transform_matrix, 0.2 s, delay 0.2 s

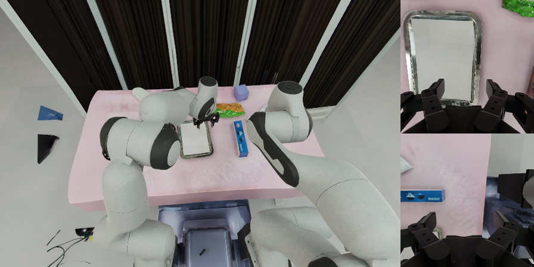R 324 -243 312, -1 -1 -100, -100 -3 1, 85. L 551 -18 134, 1 2 -100, 11 -99 -2, 63. Camera -104 45 1101, 53 -3 -85, -6 -100 -1
right matrix: 0.035 -0.999 -0.008 0.324 -0.999 -0.035 -0.012 -0.243 0.012 0.008 -1.000 0.312; gripper: 0.085
left matrix: 0.994 0.109 0.010 0.551 0.109 -0.994 0.024 -0.018 0.013 -0.022 -1.000 0.134; gripper: 0.063

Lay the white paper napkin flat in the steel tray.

left matrix: 0.995 0.097 -0.005 0.548 0.097 -0.995 -0.001 -0.018 -0.005 0.001 -1.000 0.162; gripper: 0.085
